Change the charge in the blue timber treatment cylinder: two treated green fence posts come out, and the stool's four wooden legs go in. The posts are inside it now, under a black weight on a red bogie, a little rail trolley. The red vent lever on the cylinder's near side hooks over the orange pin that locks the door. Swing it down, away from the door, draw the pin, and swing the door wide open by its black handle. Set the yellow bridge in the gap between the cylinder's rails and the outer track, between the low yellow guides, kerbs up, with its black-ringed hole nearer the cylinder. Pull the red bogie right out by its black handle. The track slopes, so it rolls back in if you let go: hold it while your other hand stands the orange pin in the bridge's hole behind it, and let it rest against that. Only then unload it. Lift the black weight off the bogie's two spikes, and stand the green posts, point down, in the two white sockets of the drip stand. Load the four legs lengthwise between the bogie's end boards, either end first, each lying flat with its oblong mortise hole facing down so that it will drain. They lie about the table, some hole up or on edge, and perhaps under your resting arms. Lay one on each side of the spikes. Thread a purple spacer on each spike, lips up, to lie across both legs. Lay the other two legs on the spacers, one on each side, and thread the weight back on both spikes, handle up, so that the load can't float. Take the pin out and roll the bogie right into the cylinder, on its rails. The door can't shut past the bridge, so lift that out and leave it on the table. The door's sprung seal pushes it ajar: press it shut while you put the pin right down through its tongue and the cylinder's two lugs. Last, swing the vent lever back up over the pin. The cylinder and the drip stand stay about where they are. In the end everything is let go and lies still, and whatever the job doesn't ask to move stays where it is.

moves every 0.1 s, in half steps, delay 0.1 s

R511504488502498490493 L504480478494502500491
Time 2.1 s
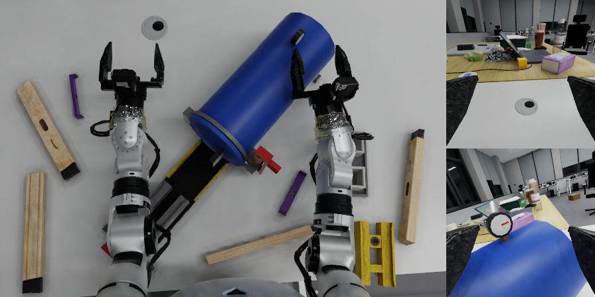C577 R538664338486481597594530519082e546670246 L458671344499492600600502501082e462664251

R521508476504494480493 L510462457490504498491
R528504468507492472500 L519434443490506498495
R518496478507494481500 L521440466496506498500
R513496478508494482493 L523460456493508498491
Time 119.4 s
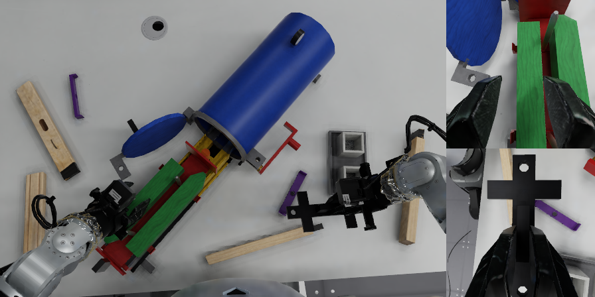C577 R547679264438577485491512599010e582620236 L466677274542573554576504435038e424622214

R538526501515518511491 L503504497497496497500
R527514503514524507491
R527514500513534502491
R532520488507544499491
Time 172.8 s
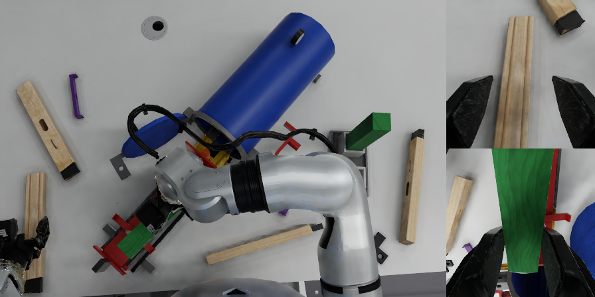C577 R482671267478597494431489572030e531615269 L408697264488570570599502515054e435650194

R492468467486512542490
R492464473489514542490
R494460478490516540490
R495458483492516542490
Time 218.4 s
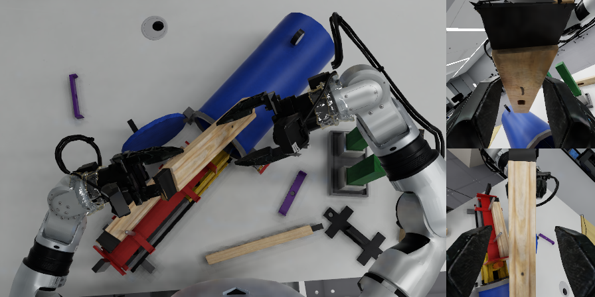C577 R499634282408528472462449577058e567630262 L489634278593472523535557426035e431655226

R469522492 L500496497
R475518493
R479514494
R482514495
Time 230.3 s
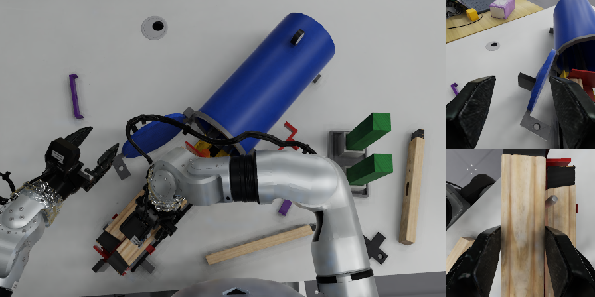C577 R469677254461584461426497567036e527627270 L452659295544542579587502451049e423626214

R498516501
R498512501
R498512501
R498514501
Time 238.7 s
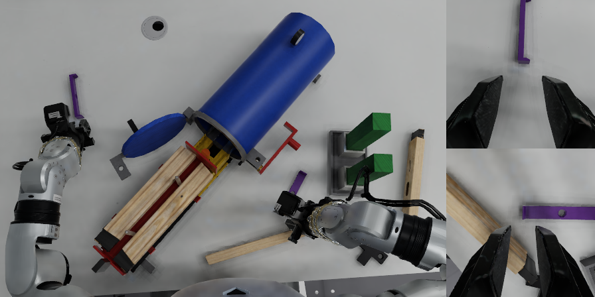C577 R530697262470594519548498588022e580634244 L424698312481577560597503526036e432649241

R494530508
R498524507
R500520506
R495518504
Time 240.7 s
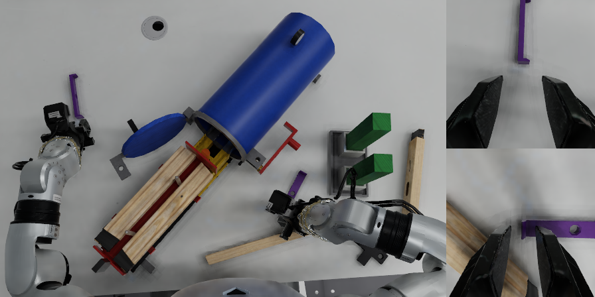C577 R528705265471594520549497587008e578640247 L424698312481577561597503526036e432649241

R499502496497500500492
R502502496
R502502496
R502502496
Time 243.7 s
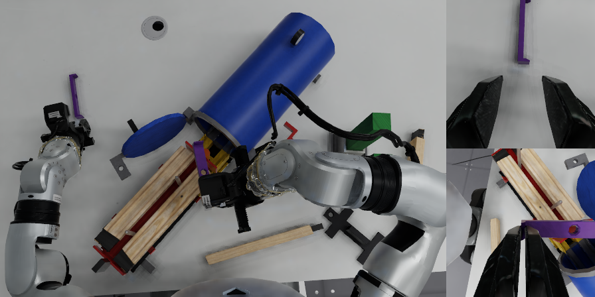C577 R492654263442580484473499596003e557619266 L424698312481577561597503526036e432649241

R439492476513460497497
R440504471512462492497
R440512468513462491497
R441520467514464488497
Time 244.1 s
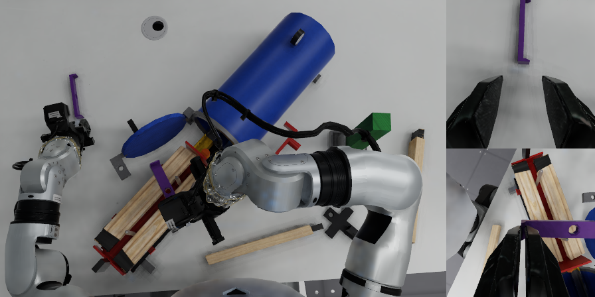C577 R482655256452584474448497586003e544616269 L424698312481577561597503526036e432649241

R444522467514466488497
R460514482512480492497
R467512487510484494497
R468512485509486492497
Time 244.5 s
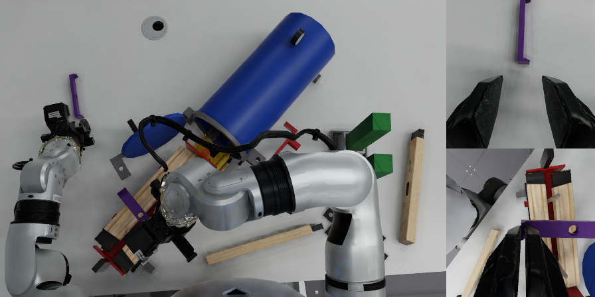C577 R476660251463588471434498575003e531614269 L424698312481577561597503526036e432649241

R465514478511482491497
R471510488510488494497
R478510496509492498497
R484510500506496500497
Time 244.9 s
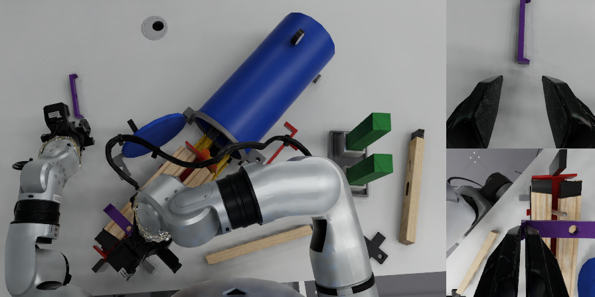C577 R472663247472592471427499568003e523614268 L424698312481577561597503526036e432649241

R489510502
R489510502
R489510502504498502497
R487510501
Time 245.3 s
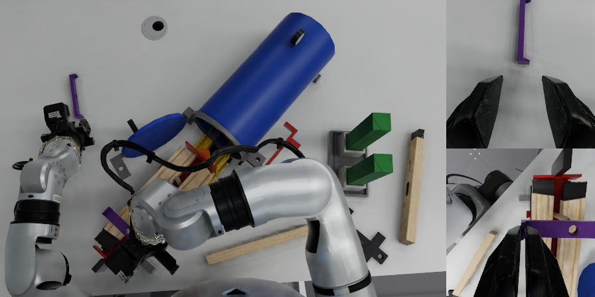C577 R471666246474592471426500567003e521615267 L424698312481577561597503526036e432649241

R487510503
R490504504
R491498505
R491494505
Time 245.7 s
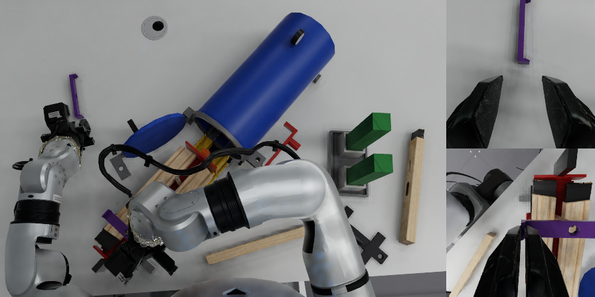C577 R471668246474592471425500567003e520616267 L424698312481577561597503526036e432649241

R493494504
R493494504
R493494504
R493494504
R493494504
R493494504
R493494501
R494494500
R497496500
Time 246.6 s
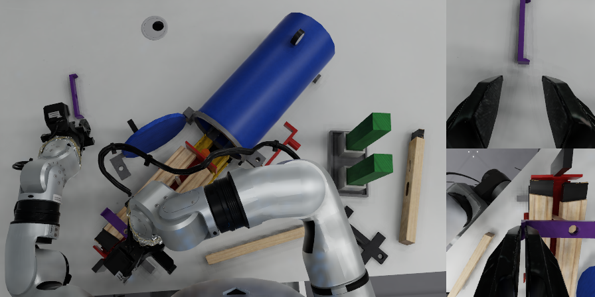C577 R470668246473592472426499567003e520616267 L424698312481577561597503526036e432649241

R497496500
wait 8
R500506500
R500512500
R503518500501500502497
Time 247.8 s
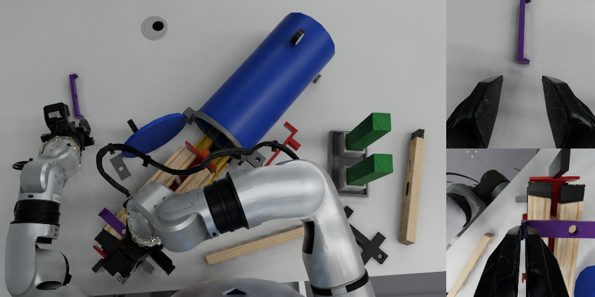C577 R469668246472592473426497567003e520617267 L424698312481577561597503526036e432649241

R503518500
R504518499
R503518503
R503518500
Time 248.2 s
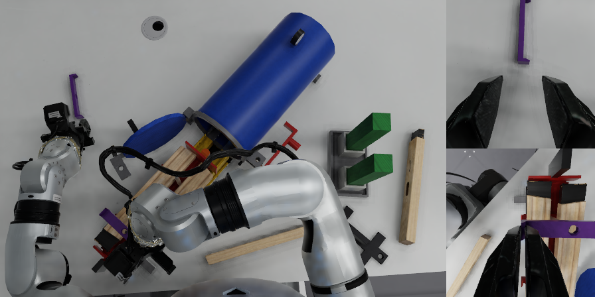C577 R469670246471592473426496567003e520618267 L424698312481577561597503526036e432649241

R502518499
R502520499
R503520500
R503520500
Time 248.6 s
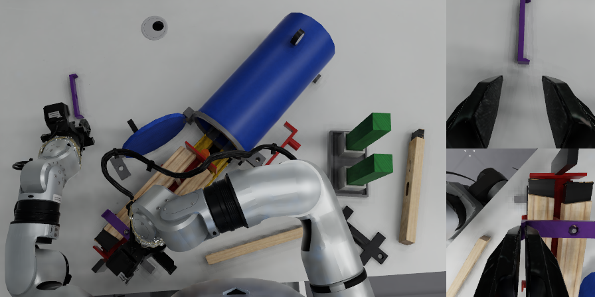C577 R469673246472592473426497567003e520620268 L424698312481577561597503526036e432649241

R502520499
R502518499
R502518499
R503520500
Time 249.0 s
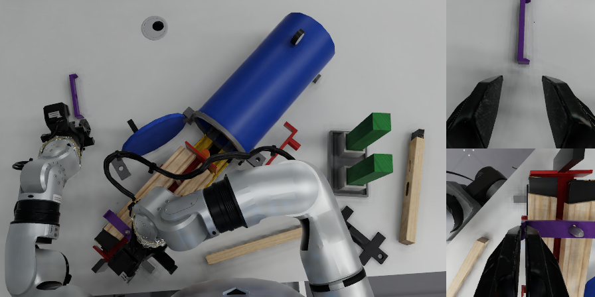C577 R469676246472592473426496567003e520622268 L424698312481577561597503526036e432649241

R503518500
R502518499
R502520499
R502520499
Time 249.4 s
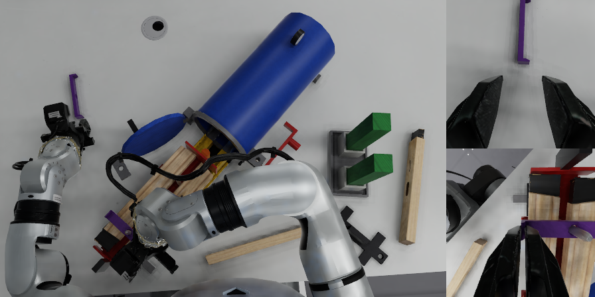C577 R469678246472592473426496567003e520623268 L424698312481577561597503526036e432649241

R503518500
R502520499
R502518499
R502512499
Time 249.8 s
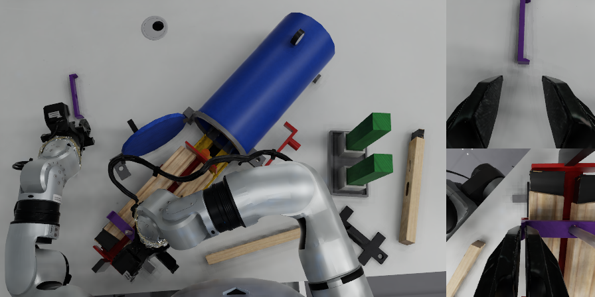C577 R469681246472592473426497567003e520625268 L424698312481577561597503526036e432649241

R502506499
R502506499
R502504499
hold
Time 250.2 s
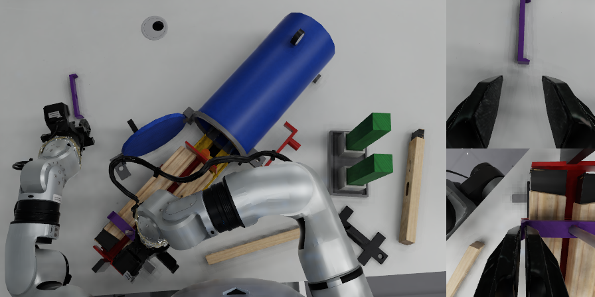C577 R469682246472592473426496567003e519625268 L424698312481577561597503526036e432649241

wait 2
R502502499500500500514
R502502499500500500511
R502502499500500500506
hold
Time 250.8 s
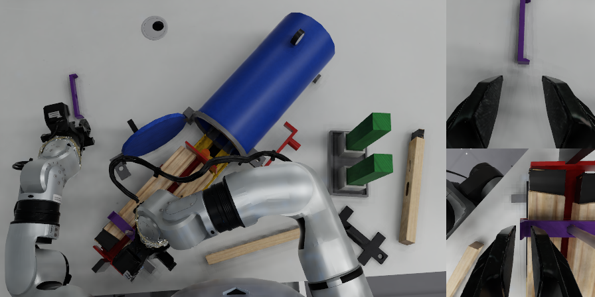C577 R469682246471592474426496567013e520625268 L424698312481577561597503526036e433649242

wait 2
R507476502 L496516517500502500500
R508456506 L492528531500504500500
R507446505 L485536532
R503464497 L485530513
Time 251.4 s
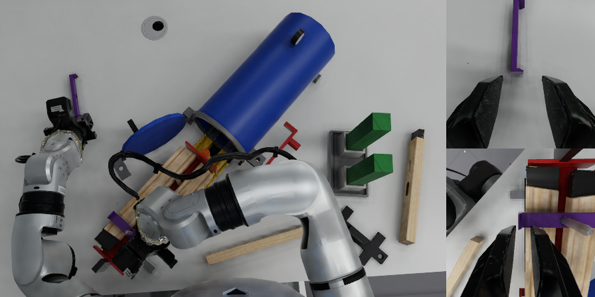C577 R470676248471592475426495567013e521622268 L425701317484577562597501524036e435649245

R503470497 L487526506
R504470499 L492520507
R504468502 L495518510
R503472500 L495516507
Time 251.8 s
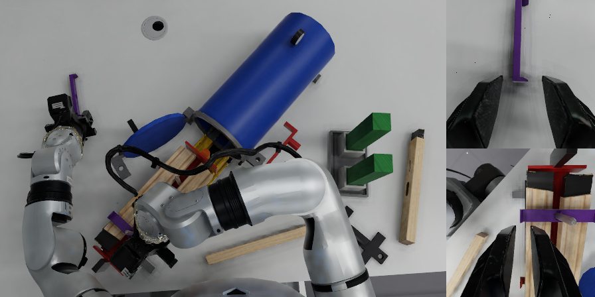C577 R471672248471592475426495567013e522619268 L423704319483577561597502524036e439649250

R502476499 L494514505
R503478500 L497514505
R503478500 L497512505
R503478500 L497512505
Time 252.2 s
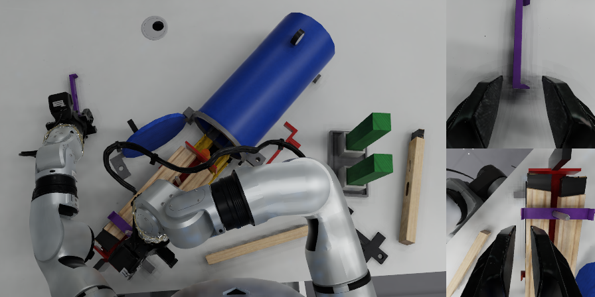C577 R471668248471592475426495567013e522617268 L423706321483577561597502525036e441649252

R502484499 L497510503
R500490500 L496508498
R500494500 L497506497
R500494500
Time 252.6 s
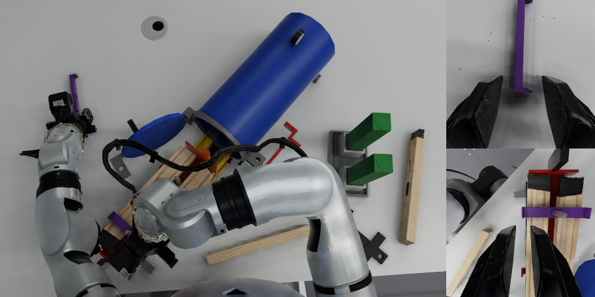C577 R471667248472592474425496567013e522616268 L422707321483577561597502525036e443649254

R498494501
R498494501 L503502500
R498494501 L503502500
R498494501
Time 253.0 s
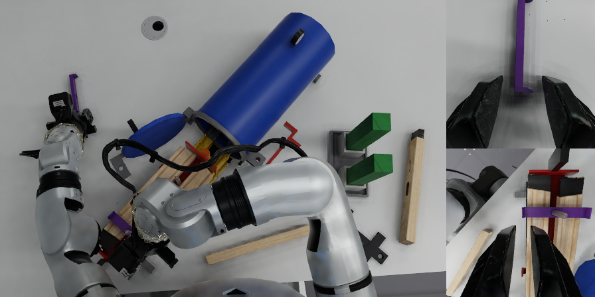C577 R471667248472592474426496567013e522616268 L422707321482577561597502525036e443649254

R500494500
R500496500
hold
hold
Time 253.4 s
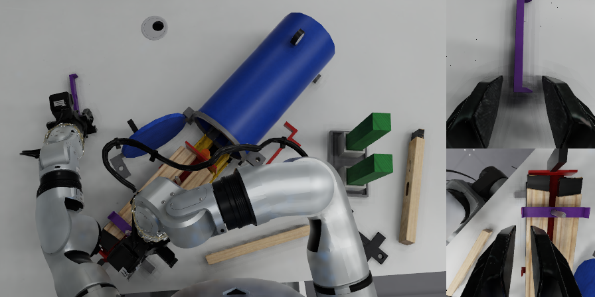C577 R471667248471592474426496567013e523615268 L422707321482577561597503524036e443649254

hold
L500500500500502500469
L501500502500502500469
L500500500501500502484
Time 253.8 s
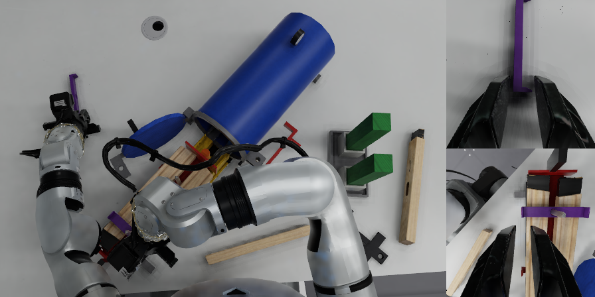C577 R471666248471592474426496567013e523615268 L422707321483577561597503523014e443649254

L500500500501500502492
L501500502502500499492
L499500498502498499492
hold
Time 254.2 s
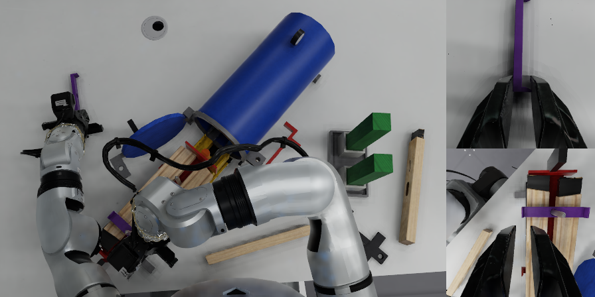C577 R471666248471592474426496567013e523615268 L423707321483577561597503523014e443649254

hold
hold
hold
hold
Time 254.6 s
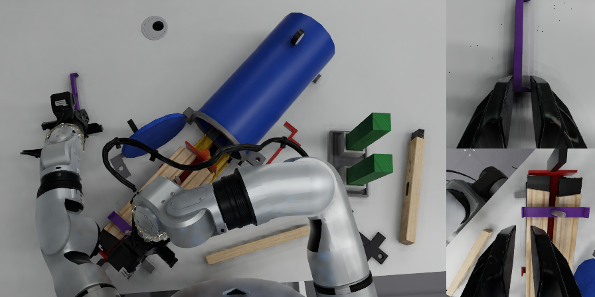C577 R471666248471592474426496567013e523615268 L423707321483577562597504523014e443649254

hold
hold
hold
R506490522503496513500 L500470500499500498486
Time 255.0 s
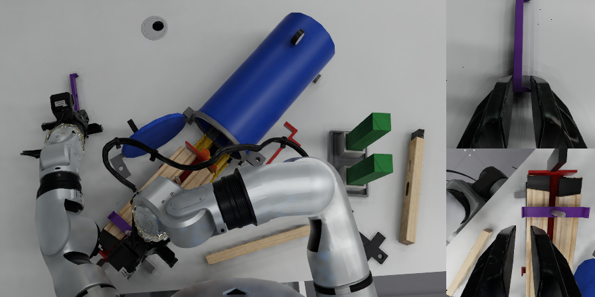C577 R471666248471592474426496567013e525615268 L423707321483577562597503523014e442649253

R510480542507492526500 L500440500
R510484536508490525500 L504446502
R508488527510488520506 L533450498502510493490
R509486532511488522506 L544446493505514490490
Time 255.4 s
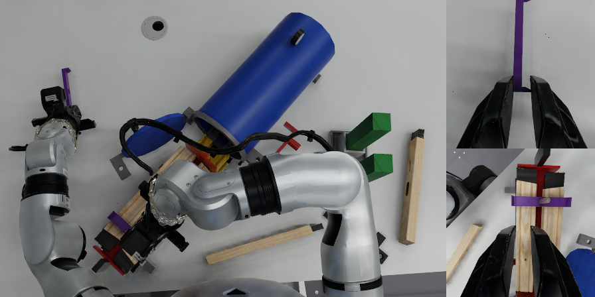C577 R473663254460588475425484564016e532616270 L422699320483577561597503523014e437646250

R510484539511490525500 L550432493509516489490
R510486536513490523500 L561432494509518486490
R508486533513488523500 L563432493511518485490
R509484535513488523500 L563430490511520485490
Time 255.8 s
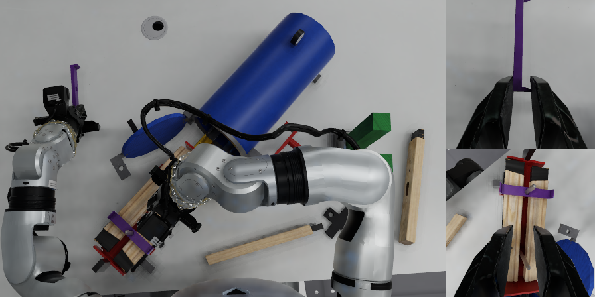C577 R475660262448583479426469560019e540617270 L431688318494576565599497513014e432645245

R504488523509492516500 L546448494509514489490
R504486523512492516507 L546448494509514489490
R507486529513492518507 L550442490511516488490
R510484536514492522500 L556432485512520487490
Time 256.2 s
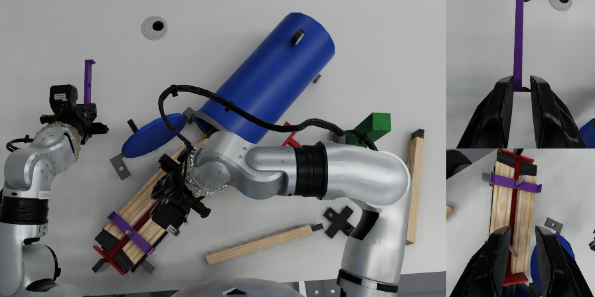C577 R477658267440578481428457554025e546619270 L439679316505573569600491503014e430643241

R506488524512494516500 L542448490511514488490
R504486523512492516500 L545450490511514488490
R507486526514492519500 L548444487511516488490
R511484533517492522500 L556434482514520488490
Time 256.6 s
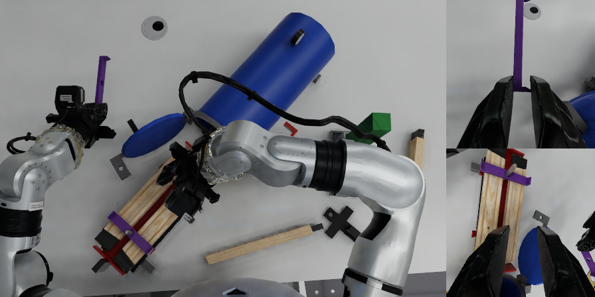C577 R478657272433572484431446549025e551621269 L448670313516568571599485492014e428642239

R506488522515494517500 L540450488511514491490e500508497
R504486520516492515508 L543452486512516489490e503514497
R508486525517492517508 L546446483514520488490
R511484530519492521500 L552440478516522488490
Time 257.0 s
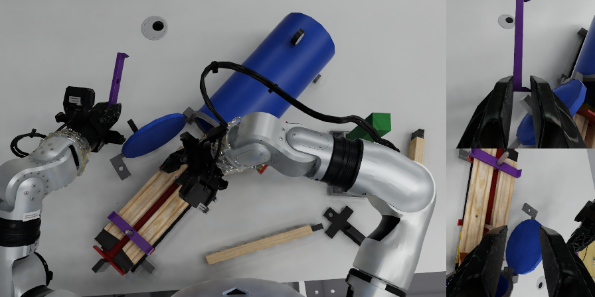C577 R480655277426567488435436541032e555624268 L456662310527563573596481480014e428642238

R512484532523490523500 L560442474518528487490
R515484532527488524500 L564446467519530486490
R513486523522490518500 L547458475518524490490
R516488521524490519508 L547466472519526491490e506524495
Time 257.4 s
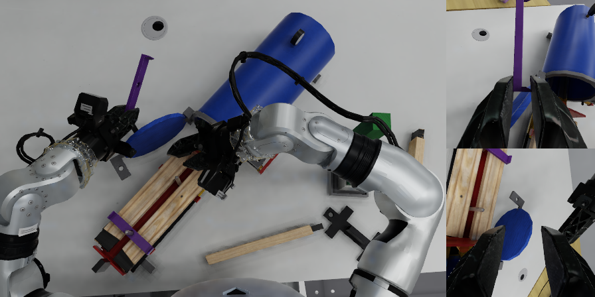C577 R483653283419558492442423528033e559627267 L467654305544554572590477462014e428643236

R518488524528488520508 L550468469523530490490e508532493
R527492524535484522500 L548484463524534494490
R528492520538482519500 L541494461527534497490
R529496515537482515500 L534508462527534500490
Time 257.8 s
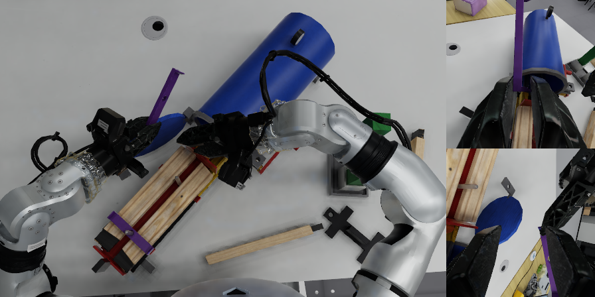C577 R487652289413549496451413509040e562629265 L477652297561544566578478442014e429648233

R525498507532482512500 L525512468525528502490
R521500503525486507500 L517512477522522504490
R520500501520488504500 L512510484518518503490
R516500500514490504500e503514497 L509510486514514504490
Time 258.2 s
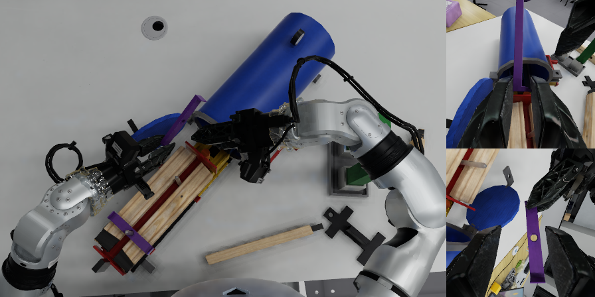C577 R492652291411546497455411489040e564631264 L481655291571537560568487428014e429652228

R511502498511490504500e502514499 L506512489510512502490
R509500498511492504500 L505510490510510502490
R506500498510492502500 L503510492507508502490
R505500496507492502500 L503510492507508502490
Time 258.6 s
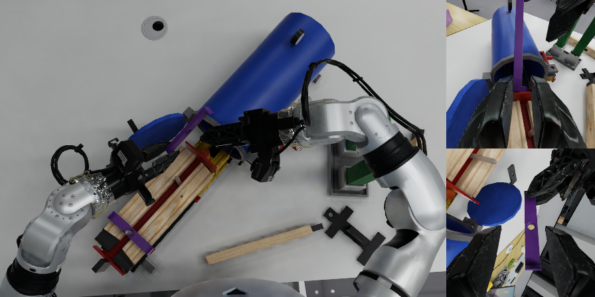C577 R494653291411546496456412481040e564632263 L482658289574536556563491423014e429653225

R506502498507494502500 L505510490507508502490
R503500495505494503500 L503510492506506500490
R500500494503496503500 L502506496
R499498496
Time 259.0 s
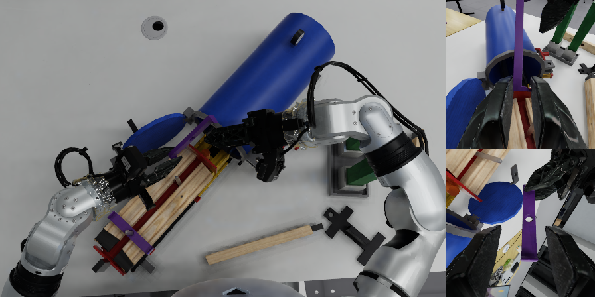C577 R496653291411545495457413477040e565633263 L483659287577535554559494420014e429653224

R497498497
hold
hold
R497498497
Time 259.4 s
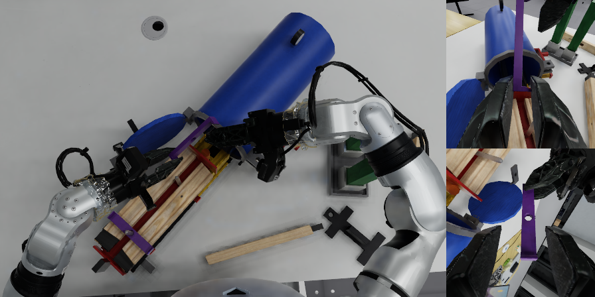C577 R496653291411545495457413477040e565633263 L483659287577534554559494420014e429654223

R497498497
R497500497
R496498495
R497498497
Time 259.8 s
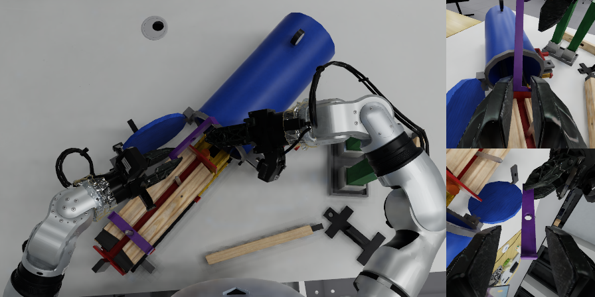C577 R496653291411545495457413477040e565633263 L483659287577534554559494420014e429654223

R496498495
R496498495
R496498495
R497498497
R497500497
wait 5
R480504499
R465508499
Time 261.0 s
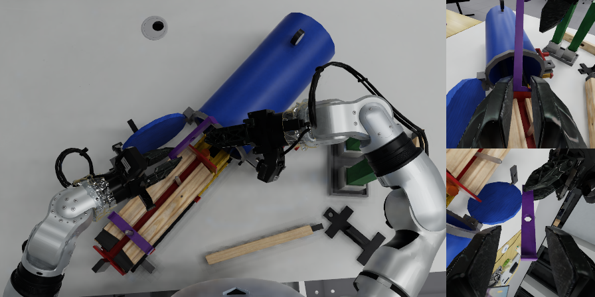C577 R494653291411544494458412477040e564633263 L483659287577534554559494420014e429654223

R460512503
R470512505502502496500
R477512504
R481512503
